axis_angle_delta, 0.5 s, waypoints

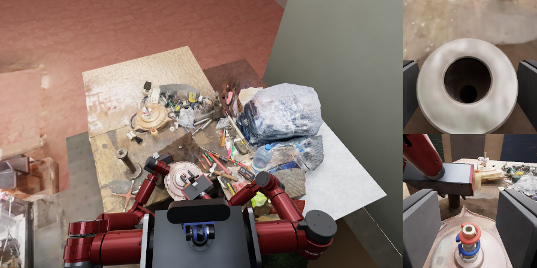R 364 58 172, 80 57 -18, 58 -81 1, 40. L 537 247 52, 61 32 -72, 47 -89 0, 66. Camera -87 0 1315, 53 -3 -85, -6 -100 0

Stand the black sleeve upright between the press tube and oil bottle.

right position: 0.0 0.0 0.0; gripper: 4.0
left position: 0.0 0.1 0.0; rotation: -0.70 -0.22 0.68 0.1; gripper: 2.4
